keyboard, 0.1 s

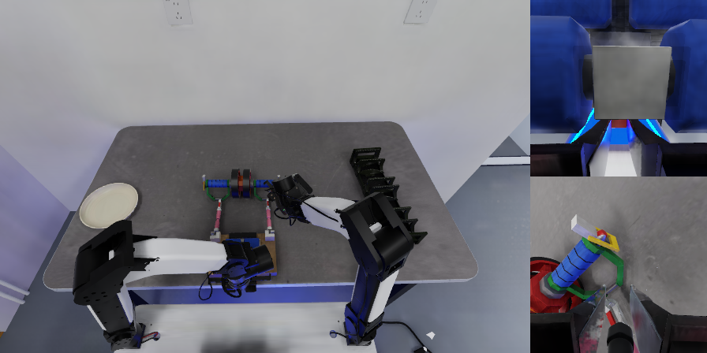R 44 750 535, -18 71 68, 66 60 -45, 20. L -69 798 248, 0 100 10, 100 -1 4, 14. Camera 815, 0 76 64, 100 0 0

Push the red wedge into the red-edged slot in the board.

R> x1 L> w2 x14
